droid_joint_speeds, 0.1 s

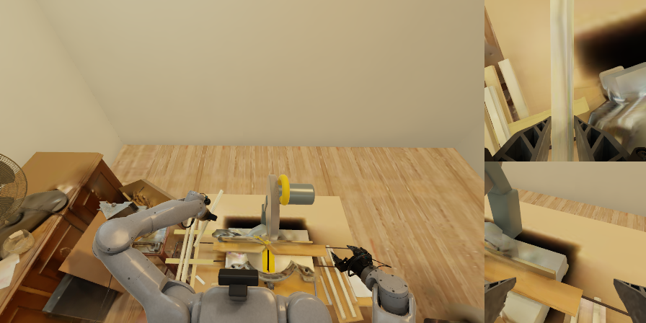R joints 14 57 -8 -127 53 33 49, 249 -419 299, 76 25 -60, 33 -94 2, 78. L joints -41 -43 54 -110 -145 42 31, 420 192 207, 22 -8 -97, -32 -95 0, 17. Camera -80 -26 1239, 66 4 -75, 3 -100 -2

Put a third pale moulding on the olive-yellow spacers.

[0.00, 0.00, 0.00, 0.00, 0.00, 0.00, 0.00, 0.00, 0.04, 0.21, 0.19, -0.21, 0.00, -0.27, 0.27, 1.00]
